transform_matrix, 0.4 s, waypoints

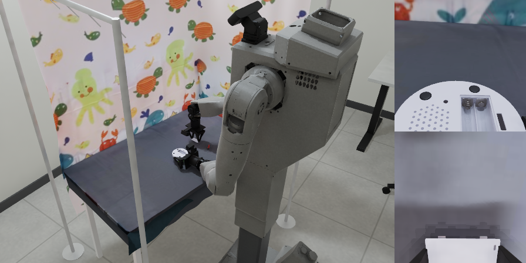R 573 -295 25, -2 0 -100, 100 -10 -2, 49. L 540 -108 38, 98 -14 -11, -14 -99 2, 89. Base. Camera -483 1163 1309, 48 -67 -56, -81 -58 0
right matrix: 0.098 0.995 -0.016 0.573 0.995 -0.098 -0.003 -0.295 -0.004 -0.015 -1.000 0.025; gripper: 0.049
left matrix: 0.115 -0.143 0.983 0.540 0.006 -0.989 -0.145 -0.108 0.993 0.022 -0.113 0.038; gripper: 0.089
base: 0.000 0.000 0.000

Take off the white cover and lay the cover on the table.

right matrix: 0.099 0.995 -0.016 0.574 0.995 -0.099 -0.001 -0.295 -0.003 -0.016 -1.000 0.018; gripper: 0.064
left matrix: 0.114 -0.143 0.983 0.540 0.008 -0.989 -0.145 -0.108 0.993 0.024 -0.112 0.038; gripper: 0.083
